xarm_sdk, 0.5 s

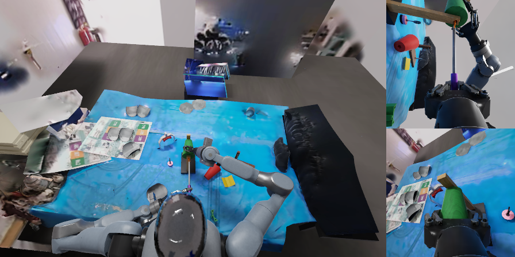R 568 21 220, 53 46 -71, 7 -86 -50, 72. L 294 -16 225, 47 -86 21, -1 23 97, 19. Camera -56 -20 1242, 62 1 -79, 6 -100 3
right.set_servo_cartesian([568.4, 21.0, 220.3, -145.0, -29.3, -14.3])
right.set_gripper_position(593)
left.set_servo_cartesian([294.3, -15.8, 224.6, 77.6, 5.6, 27.2])
left.set_gripper_position(159)

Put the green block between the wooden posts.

right.set_servo_cartesian([567.5, 21.2, 218.1, -145.1, -28.7, -13.8])
right.set_gripper_position(449)
left.set_servo_cartesian([298.6, -13.6, 225.4, 77.6, 5.6, 27.3])
left.set_gripper_position(52)
